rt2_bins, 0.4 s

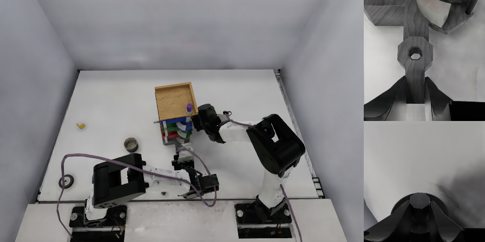R 417 -65 42, 76 12 -64, -63 -12 -77, 17. L 212 -1 50, 93 17 -32, 18 -98 0, 16. Camera -109 9 852, 53 -2 -85, -2 -100 1

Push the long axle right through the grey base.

0 128 128 128 128 128 128 255 128 128 128 128 128 128 255
